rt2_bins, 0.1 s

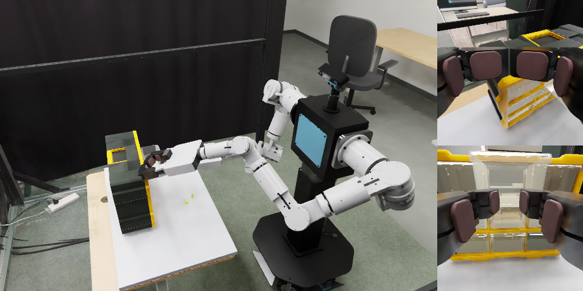R 731 -233 230, 99 -10 0, -10 -99 -2, 43. L 847 -73 347, 80 -47 -37, -51 -86 -2, 0. Base. Camera 894 1023 1174, -28 -78 -56, -94 34 0

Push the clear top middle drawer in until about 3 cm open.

0 130 128 130 128 127 128 155 128 128 128 128 128 128 255 128 128 128
